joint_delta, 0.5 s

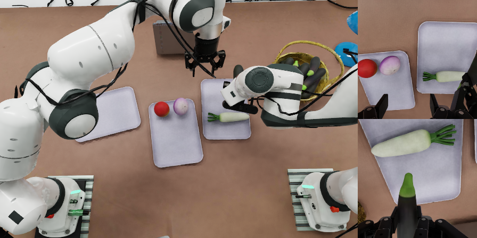R joints 26 0 18 -143 -45 151 -85, 396 -202 154, 38 -8 -92, 21 98 0, 31. L joints -39 47 -17 -54 -2 88 -54, 418 -53 243, -30 0 -95, 0 -100 0, 68. Camera -28 45 1025, 32 0 -95, -2 -100 0

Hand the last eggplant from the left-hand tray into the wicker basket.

R475407436418618531336469 L500493502490500504505501
